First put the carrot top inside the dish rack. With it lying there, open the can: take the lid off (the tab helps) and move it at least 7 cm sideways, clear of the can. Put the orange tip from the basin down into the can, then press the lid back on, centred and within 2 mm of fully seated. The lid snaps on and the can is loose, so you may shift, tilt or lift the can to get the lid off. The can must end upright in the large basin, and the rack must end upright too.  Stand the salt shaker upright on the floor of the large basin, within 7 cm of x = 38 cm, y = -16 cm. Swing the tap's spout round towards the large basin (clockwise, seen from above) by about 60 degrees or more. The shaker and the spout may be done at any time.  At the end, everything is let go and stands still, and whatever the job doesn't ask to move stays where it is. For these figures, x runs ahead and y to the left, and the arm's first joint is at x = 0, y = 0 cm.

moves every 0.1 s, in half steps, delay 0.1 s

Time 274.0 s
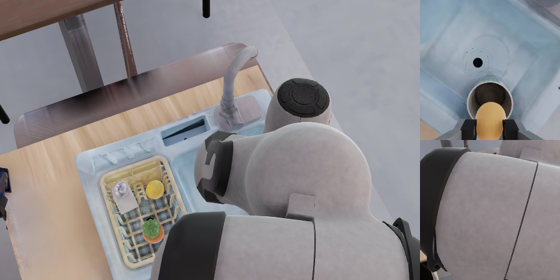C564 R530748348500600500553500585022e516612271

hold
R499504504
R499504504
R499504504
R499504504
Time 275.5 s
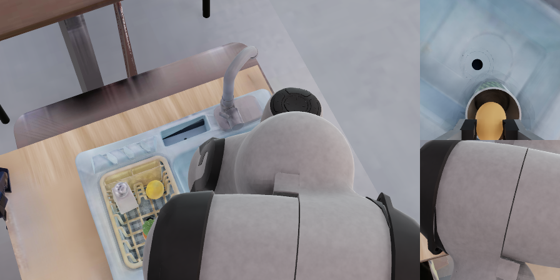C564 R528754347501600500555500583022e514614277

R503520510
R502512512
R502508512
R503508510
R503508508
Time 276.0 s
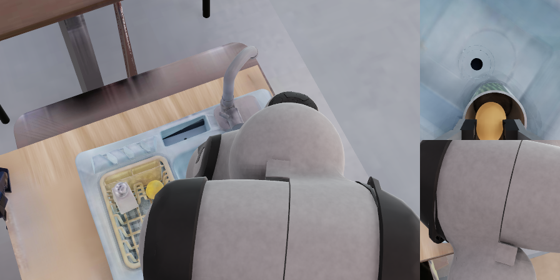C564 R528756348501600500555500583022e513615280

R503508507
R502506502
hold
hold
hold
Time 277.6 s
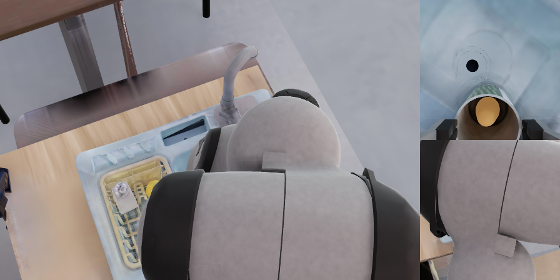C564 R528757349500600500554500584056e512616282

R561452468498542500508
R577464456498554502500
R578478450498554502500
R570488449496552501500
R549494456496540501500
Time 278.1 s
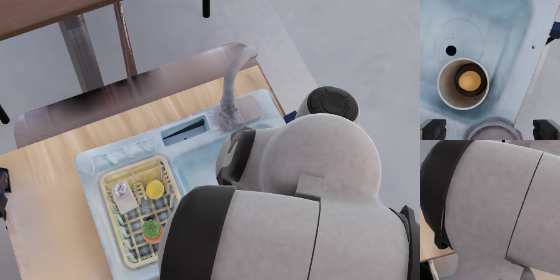C564 R542751347500600501575499567076e517614276

R531494464496532501500
R512494471496520501500
R499492478496512501500
R493492481498508502500
R490492482498506502500
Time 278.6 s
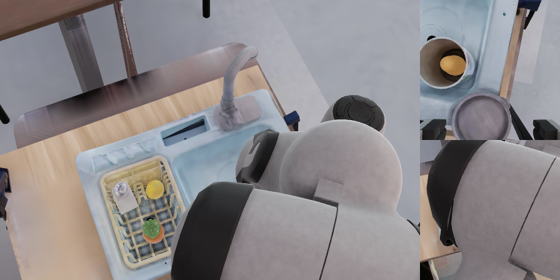C564 R548751344500600501584499555076e519613275

R490492482
R490492482
R490492482
R494492487
R495494493
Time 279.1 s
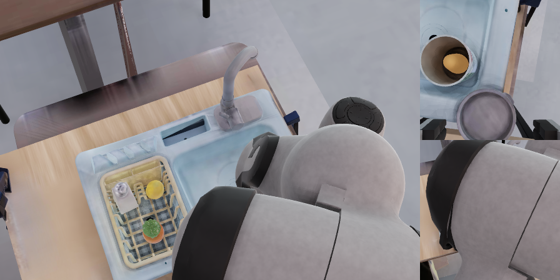C564 R548751342500600500585500553076e519613273

R496496499
hold
R497502504
R499504504
R502504502
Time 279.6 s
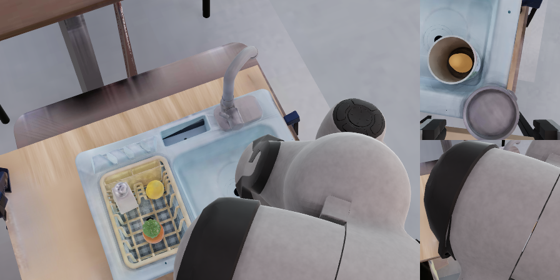C564 R547750341499600500585500553076e519612271

R502504502
R504504503
R504504503
R504504503
R504504503
R504516503
R504528501
R504536501
R504542503
R503540507
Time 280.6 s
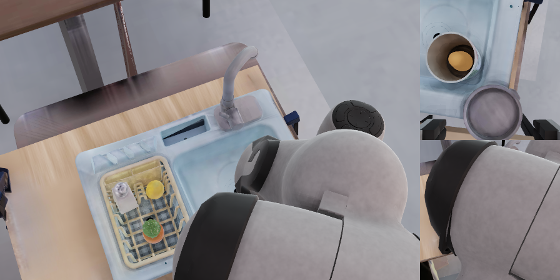C564 R547751341499600499585501552076e519613272

R503536508
R505528511
R507524511
R506516513
R508512513
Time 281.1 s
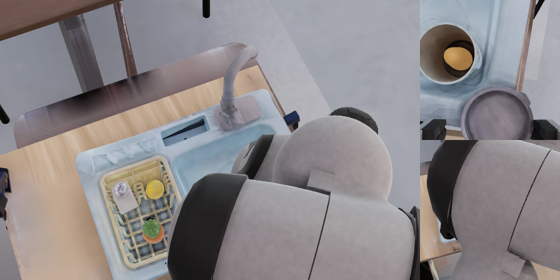C564 R546756340499600499585501552076e518614278

R508510511
R508510511
R508510511
R509510509
R507508505
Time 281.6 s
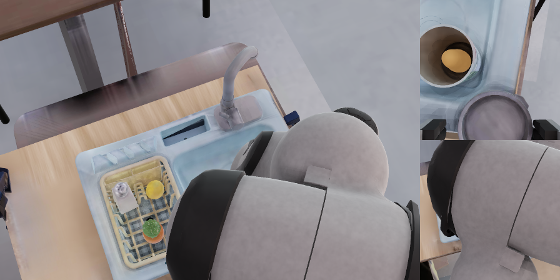C564 R547756341499600500585501553076e518615279

R506506503
hold
hold
hold
hold
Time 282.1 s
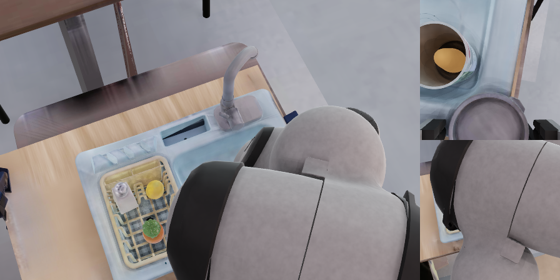C564 R548758342500600500585500553076e518616281

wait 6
R498498500500500498495
R498498500500500498495
R498498498500500500491
R498498498498500500491
R498498498498500500491
R498498498498500500491
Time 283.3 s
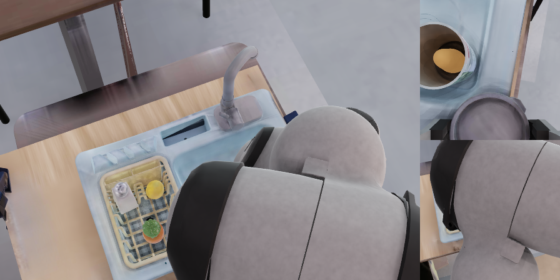C564 R548757342500600500585500553064e518616281

R498498498498500500495
R498498498498500500495
R498478498498500500495
R498456498498500500506
R486444502500488502500
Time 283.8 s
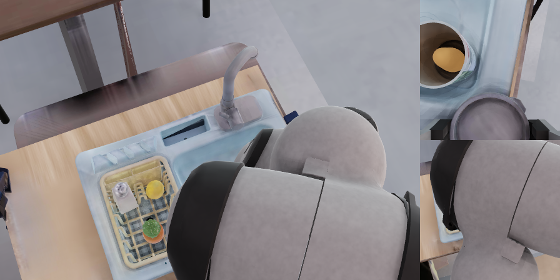C564 R548757342501600499584499554064e518615280

R471434508501476504500
R447446517503452505500
R428462520501432504500
R423478519501424504500
R423490515499422504500
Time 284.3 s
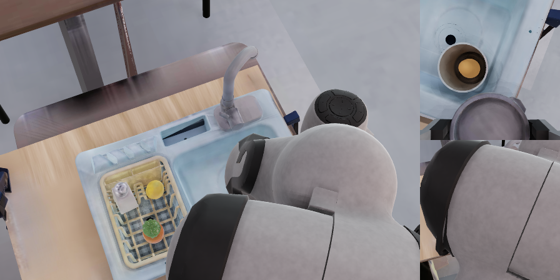C564 R542750345502600500569499572064e518613273

R440494510499436504500
R455494506499450504500
R475494503499468504500
R488494500499482504500
R494494497500490502500
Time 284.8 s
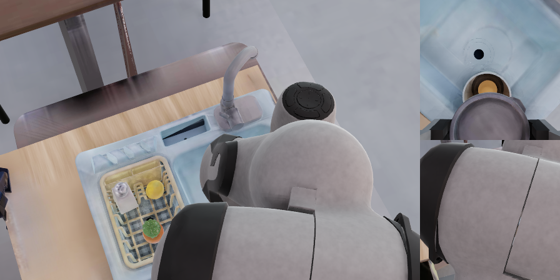C564 R533749348502600500542499591064e516613273

R494494497500494502500
R494494497500494502500
R494494497500494502500
R496494497
R496494497
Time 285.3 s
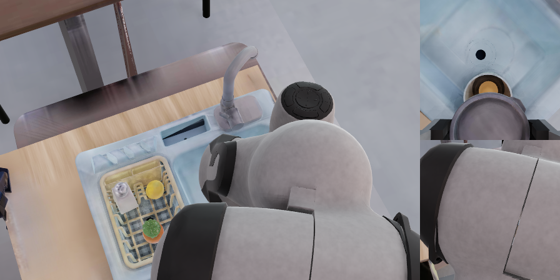C564 R532749348502600500539500592064e516613273

R498494498
R500494498
R500496498
hold
hold
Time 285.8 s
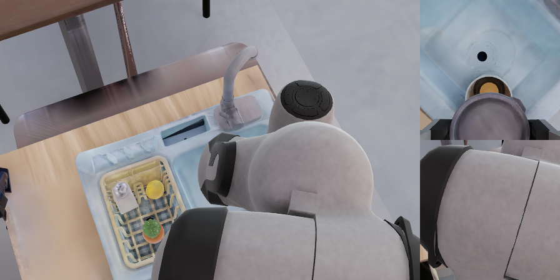C564 R532748348501600500538500592064e516612272

R503502496
R503502496
hold
hold
hold
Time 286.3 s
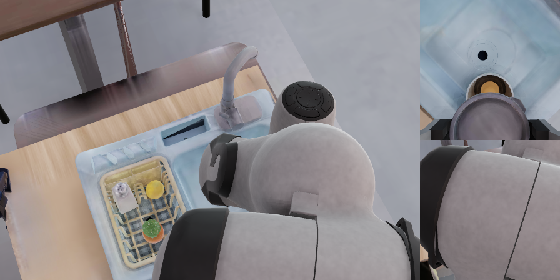C564 R532749347501600500539500592064e516612272

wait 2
R489502505
R480506509
R478508511
R478508511
R484516510
R491524509
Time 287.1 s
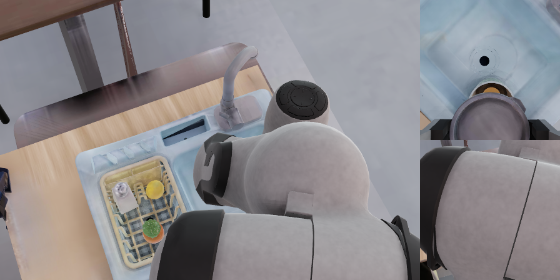C564 R529749348500600500538500593064e515612272

R495534507
R499544508
R501552508
R503556510
R505556511
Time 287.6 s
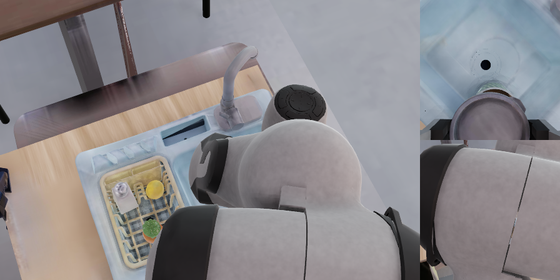C564 R528751347498600500539500592064e515613274

R507552511
R508546513
R510542514
R510540516
R510538516
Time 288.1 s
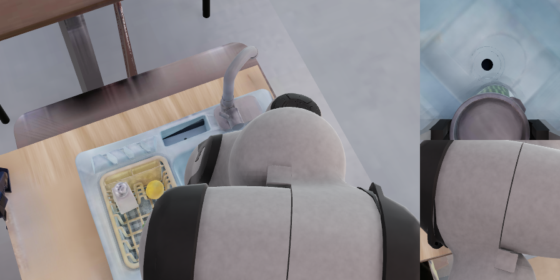C564 R527756347499600500539500592064e513615279

R510534516
R508534515
R508528513
R508522511
R508522511
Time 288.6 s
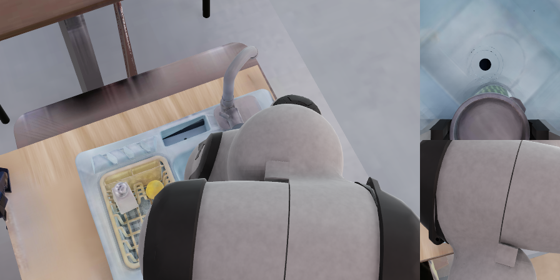C564 R527756347499600501539499592064e513615280

R508522511
R508522511
R508522511
R508522511
R507520509
R504518503
R502512500
hold
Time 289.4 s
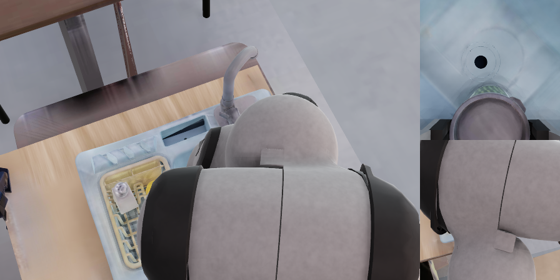C564 R528759349500600500539500592064e512616283

R500500500
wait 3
R498480500500500500514
R496460499500502500510
R464436497500512500507
R429414490500524502500
R379408487501538504500
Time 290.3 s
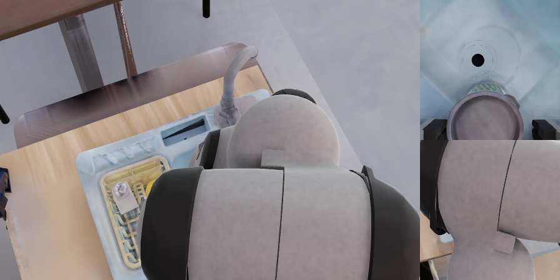C564 R528757349503600499541500591074e512616282

R343410482503546507500
R326424473505552507500
R321436465503554507500
R328446461501554504500
R336448463501554504500
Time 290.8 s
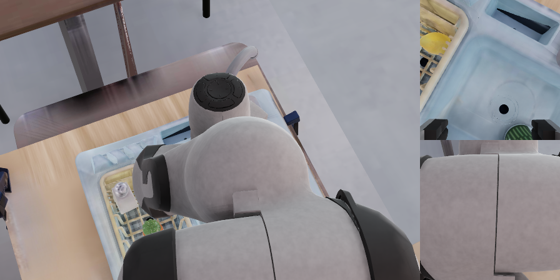C564 R500748350502600500566499575073e509612272

R341448467502556502500
R344446474502556502500
R363450481500550502500
R379454483500544502500
R417472488500532502500
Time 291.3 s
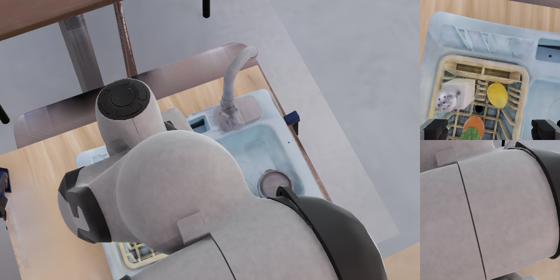C564 R472744346501600500586499551073e504612269

R445488492500524502500
R473496494498514502500
R488496498498510502500
R492492499498506502500
R492486499500506502500
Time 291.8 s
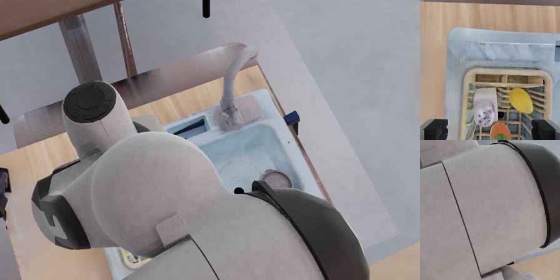C564 R461743344501600500592499540073e501612270

R492484499
R492484499
R494484497
R495486495
R499488494
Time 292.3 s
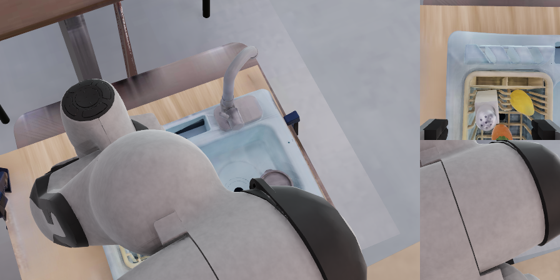C564 R460743345501600500593499538073e501613270

R501488492
R503490494
R505490495
R505494497
R505498495
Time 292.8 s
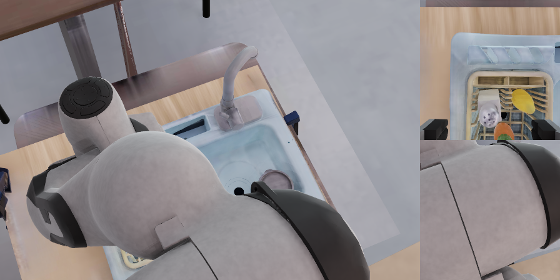C564 R460742345501600500593500537073e502612269

R505502495
R505504495
R505504497
hold
hold
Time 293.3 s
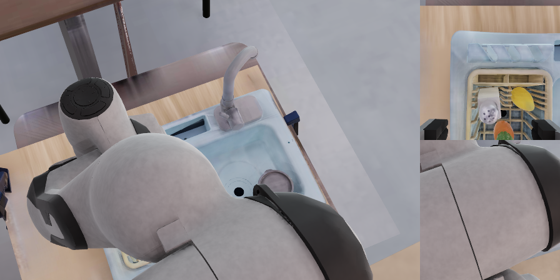C564 R460742344501600499593500537073e502612269

hold
hold
R500516502502500502469
R500532502502500502469
R500544502502498502483
R499554504
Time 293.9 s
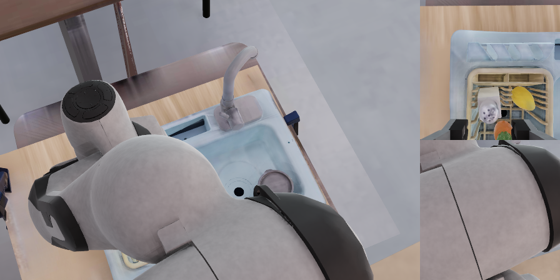C564 R461742343500600500593500537038e502612269

R497556508
R494554511
R494544513
R494534513
R494526513
